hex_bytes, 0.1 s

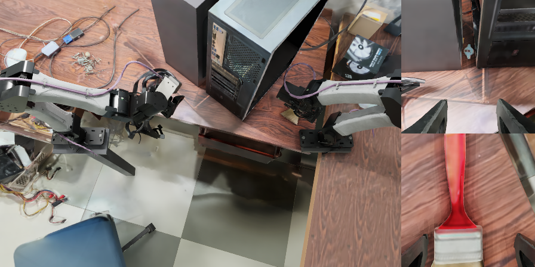R 404 962 414, 29 91 30, 77 -4 -64, 75. L -89 819 407, 57 54 62, 73 0 -68, 41. Camera 979, -1 95 30, 100 1 0

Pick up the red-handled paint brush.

8087FF7FA80D7F98042998008008008008008008D9
